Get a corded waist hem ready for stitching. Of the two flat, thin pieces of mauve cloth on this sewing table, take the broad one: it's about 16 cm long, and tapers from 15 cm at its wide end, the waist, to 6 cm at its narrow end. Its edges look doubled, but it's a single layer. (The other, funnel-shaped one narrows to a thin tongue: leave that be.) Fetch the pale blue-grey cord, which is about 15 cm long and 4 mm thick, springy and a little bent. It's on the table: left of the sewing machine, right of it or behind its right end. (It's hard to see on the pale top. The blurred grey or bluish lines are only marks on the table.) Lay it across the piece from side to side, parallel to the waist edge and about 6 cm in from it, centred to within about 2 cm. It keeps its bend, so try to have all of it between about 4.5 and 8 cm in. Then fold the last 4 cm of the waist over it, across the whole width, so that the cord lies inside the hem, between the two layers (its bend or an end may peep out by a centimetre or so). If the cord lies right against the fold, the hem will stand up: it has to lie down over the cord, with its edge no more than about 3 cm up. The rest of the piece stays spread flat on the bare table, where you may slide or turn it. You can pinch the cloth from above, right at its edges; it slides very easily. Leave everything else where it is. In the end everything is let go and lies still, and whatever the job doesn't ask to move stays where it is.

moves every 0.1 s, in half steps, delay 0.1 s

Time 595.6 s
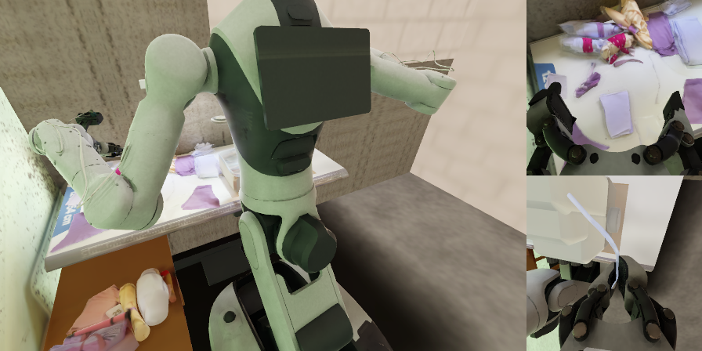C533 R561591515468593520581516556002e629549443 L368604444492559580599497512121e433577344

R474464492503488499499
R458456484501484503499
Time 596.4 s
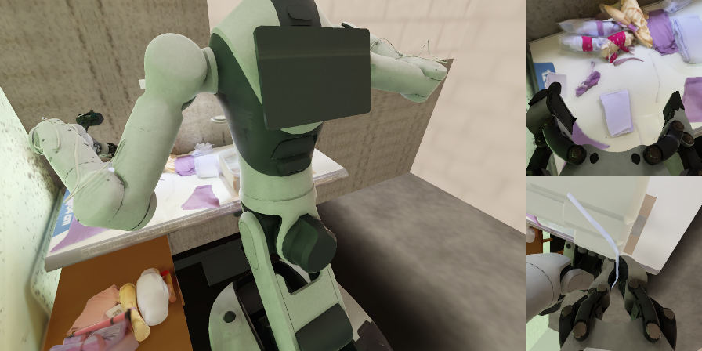C533 R547577510463592512569518570002e630544458 L368604444492559580599497512121e431574341

R488496497 Le492486490
Le492486490
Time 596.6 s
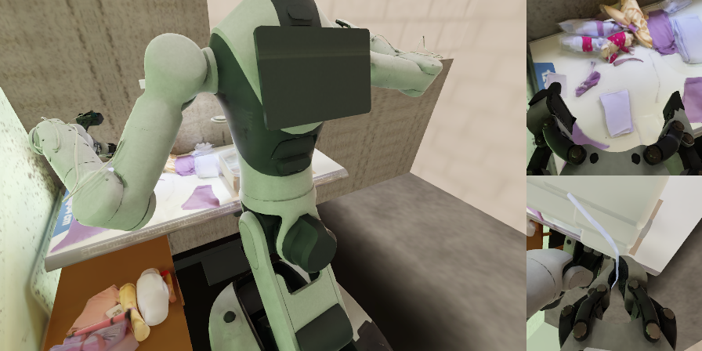C533 R542575508464593509565518574002e629541465 L368604444492559580599497512121e431574341

hold
hold
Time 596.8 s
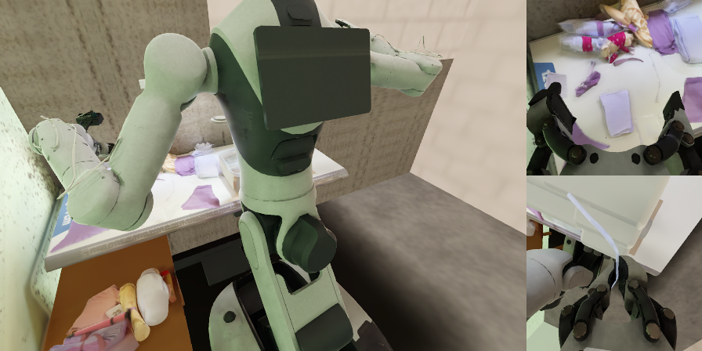C533 R542575508464593509565518574002e629541465 L368604444492559580599497512121e430573340

hold
R472498498499490497499
R442496497501480496498
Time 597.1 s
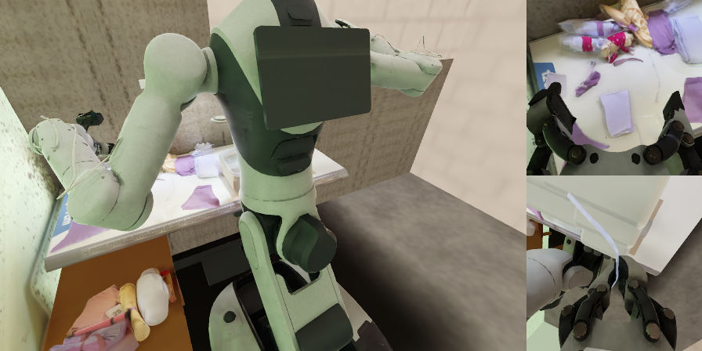C533 R541575508464593509564518574002e628540467 L368604444492559580599497512121e430573340

R430496496502476494499
R430496493500476493499
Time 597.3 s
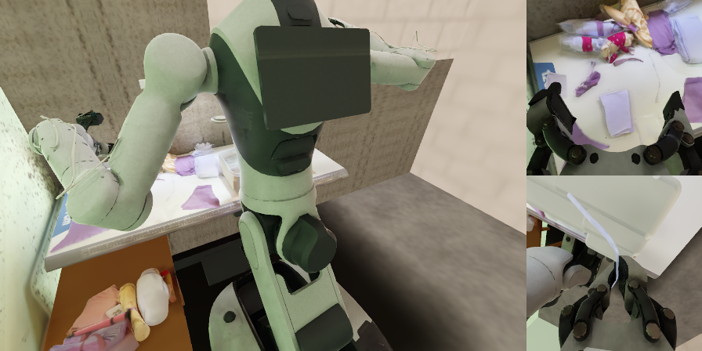C533 R537575508465593507561517578002e627538472 L368604444492559580599497512121e430573340

R427496489500474493498
R426498488500474493498 Le491486492
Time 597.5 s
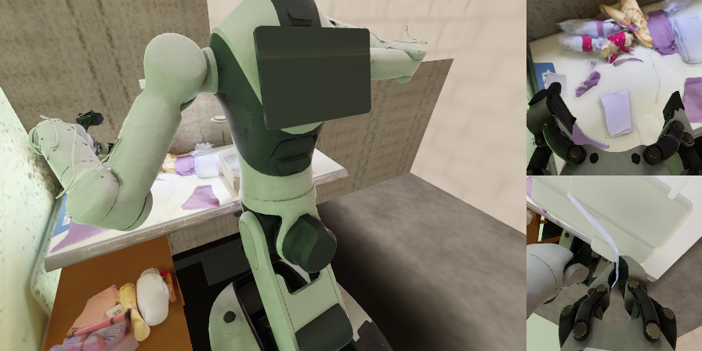C533 R528574507467594504553515583002e622532484 L368604444492559580599497512121e430572340

R429500480502478494498 L508506496496510502492e485476487
R431502473501482496499e441430559 L518514488492520504492
